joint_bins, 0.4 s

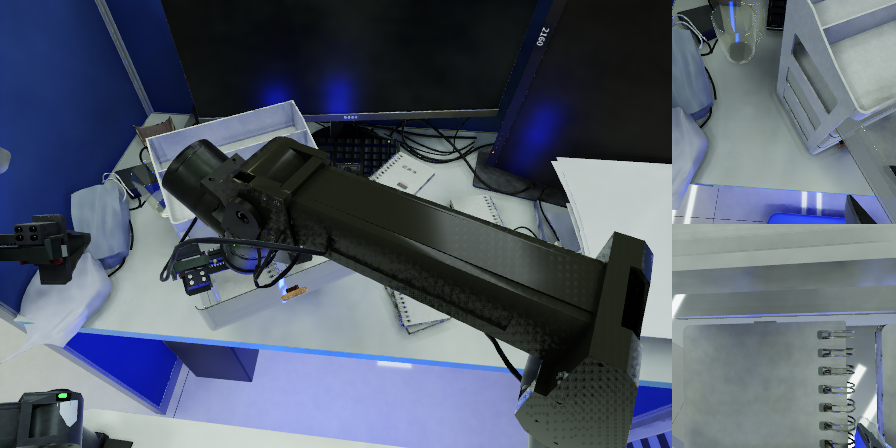R joints 64 110 105 -60 8 33, 225 100 176, 28 32 -90, 52 -85 -14, 87. L joints -61 44 78 -94 -42 -56, 157 275 295, 72 0 -70, 8 -99 9, 88. Camera -37 -57 616, 62 7 -78, 12 -99 0

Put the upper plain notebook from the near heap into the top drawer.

127 128 164 92 128 128 255 128 128 128 128 128 128 255
